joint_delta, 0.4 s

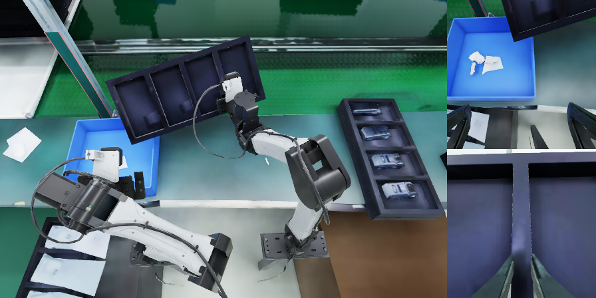R joints 27 100 56 40 10 -5, 480 -5 237, 96 28 -6, 28 -95 10, 16. L joints 66 43 63 -84 38 55, 148 284 257, 71 6 -70, 5 -100 -4, 98. Camera -127 36 859, 50 -3 -86, -5 -100 1

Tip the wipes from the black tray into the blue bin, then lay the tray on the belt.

R423569616341450558484
